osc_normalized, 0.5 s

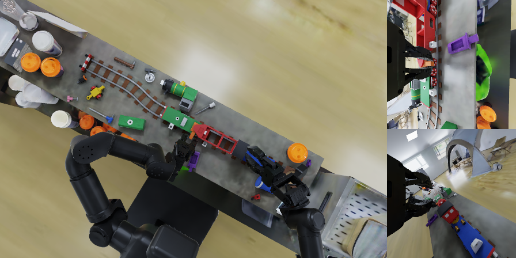R 501 -79 238, 22 80 -56, -62 -33 -71, 37. L 439 147 57, 48 4 -87, -6 100 1, 16. Camera 389 102 1438, 6 4 -100, 52 -85 0

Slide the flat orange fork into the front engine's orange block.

[0.000, 0.000, 0.000, 0.000, 0.000, 0.000, 0.19, -0.007, 0.000, -0.002, 0.003, 0.005, -0.003, 0.32]
